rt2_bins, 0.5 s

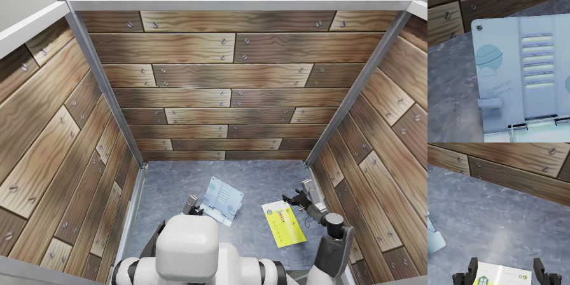R 365 -435 267, 77 28 -57, 37 -93 3, 70. L 367 35 61, 63 -48 -61, -61 -80 0, 22. Camera -86 -48 1173, 66 0 -75, 1 -100 0

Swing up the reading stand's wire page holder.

0 128 128 128 128 128 128 0 120 121 126 130 132 123 176
